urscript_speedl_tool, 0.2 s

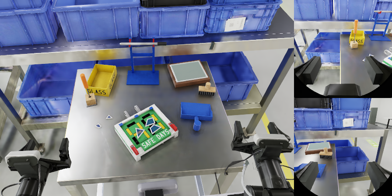R 315 593 417, 6 7 100, 100 -1 -6, 86. L -301 606 370, -3 16 99, 100 -2 4, 86. Camera 736, -1 75 67, 100 2 0

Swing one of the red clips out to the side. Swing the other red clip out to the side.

speedl(in_tool([0.011, -0.024, 0.015, 0.11, -0.30, 0.01]), a=5) # right
rq_move(117) # right
speedl(in_tool([0.014, 0.030, 0.003, -0.14, -0.18, -0.18]), a=5) # left
rq_move(119) # left
